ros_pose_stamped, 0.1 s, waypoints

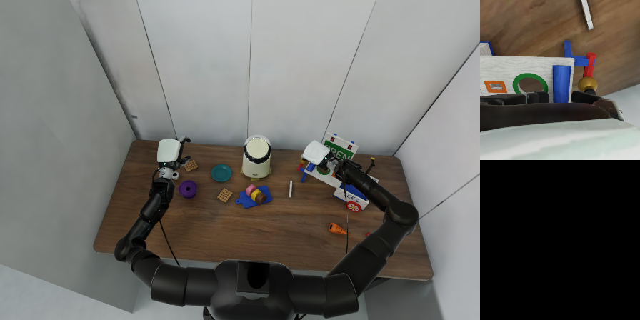R 573 -251 146, 24 -15 -96, 48 88 -2, 29, tips -42 130 170, -41 184 164, -32 123 99, -54 126 97, -74 129 93. L 539 281 234, 61 -39 -69, 75 1 66, 55, tips 12 116 182, 14 193 175, 16 127 110, 35 129 106, 53 131 102. Camera -137 25 1165, 57 4 -82, 6 -100 0
right_pose: {position: {x: 0.5734, y: -0.2512, z: 0.1458}, orientation: {x: 0.243, y: 0.959, z: -0.046, w: 0.136}}
right_gripper: {position: 0.0285}
right_thumb: {thumb_x: -0.0422, thumb_y: 0.1303, thumb_z: 0.1697}
right_index: {index_x: -0.0411, index_y: 0.1837, index_z: 0.1639}
right_middle: {middle_x: -0.0322, middle_y: 0.1227, middle_z: 0.0995}
right_ring: {ring_x: -0.0540, ring_y: 0.1261, ring_z: 0.0973}
right_little: {little_x: -0.0736, little_y: 0.1289, little_z: 0.0934}
left_pose: {position: {x: 0.5391, y: 0.2807, z: 0.2341}, orientation: {x: 0.693, y: 0.603, z: 0.111, w: 0.378}}
left_gripper: {position: 0.0549}
left_thumb: {thumb_x: 0.0124, thumb_y: 0.1156, thumb_z: 0.1820}
left_index: {index_x: 0.0136, index_y: 0.1926, index_z: 0.1753}
left_middle: {middle_x: 0.0164, middle_y: 0.1270, middle_z: 0.1096}
left_ring: {ring_x: 0.0347, ring_y: 0.1292, ring_z: 0.1059}
left_little: {little_x: 0.0528, little_y: 0.1306, little_z: 0.1022}

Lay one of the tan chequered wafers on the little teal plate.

right_pose: {position: {x: 0.5740, y: -0.2532, z: 0.1486}, orientation: {x: 0.248, y: 0.958, z: -0.044, w: 0.140}}
right_gripper: {position: 0.0364}
right_thumb: {thumb_x: -0.0422, thumb_y: 0.1309, thumb_z: 0.1696}
right_index: {index_x: -0.0410, index_y: 0.1834, index_z: 0.1639}
right_middle: {middle_x: -0.0322, middle_y: 0.1227, middle_z: 0.0994}
left_pose: {position: {x: 0.5459, y: 0.2838, z: 0.2146}, orientation: {x: 0.674, y: 0.639, z: 0.089, w: 0.360}}
left_gripper: {position: 0.0647}
left_thumb: {thumb_x: 0.0123, thumb_y: 0.1160, thumb_z: 0.1819}
left_index: {index_x: 0.0136, index_y: 0.1922, index_z: 0.1753}
